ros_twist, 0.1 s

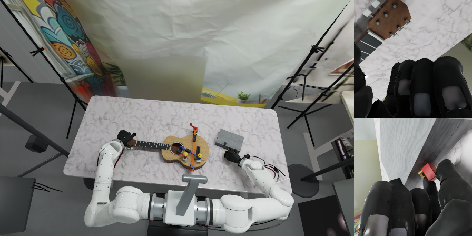R 451 -353 28, 41 -5 -91, -46 -88 -16, 13, tips 25 -142 204, 33 -147 186, 12 -122 113, 25 -126 115, 25 -115 98. L 426 377 175, -1 -11 -99, 100 -6 0, 57, tips -31 132 197, -20 198 201, -9 130 109, -4 126 98, 9 126 85. Camera -80 13 1416, 50 3 -87, 7 -100 0

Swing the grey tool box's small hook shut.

right_twist: {linear: {x: 0.005, y: 0.014, z: 0.008}, angular: {x: -0.62, y: 0.16, z: -0.02}}
right_gripper: {position: 0.000}
right_thumb: {thumb_x: 0.000, thumb_y: 0.000, thumb_z: 0.000}
right_index: {index_x: 0.000, index_y: 0.000, index_z: 0.000}
right_middle: {middle_x: 0.000, middle_y: 0.000, middle_z: 0.000}
right_ring: {ring_x: 0.000, ring_y: 0.000, ring_z: 0.000}
right_little: {little_x: 0.000, little_y: 0.000, little_z: 0.000}
left_twist: {linear: {x: 0.000, y: 0.000, z: 0.000}, angular: {x: 0.00, y: 0.00, z: 0.00}}
left_gripper: {position: 0.059}
left_thumb: {thumb_x: 0.000, thumb_y: 0.000, thumb_z: 0.000}
left_index: {index_x: 0.000, index_y: 0.000, index_z: 0.000}
left_middle: {middle_x: 0.000, middle_y: 0.000, middle_z: 0.000}
left_ring: {ring_x: 0.000, ring_y: 0.000, ring_z: 0.000}
left_little: {little_x: 0.000, little_y: 0.000, little_z: 0.000}
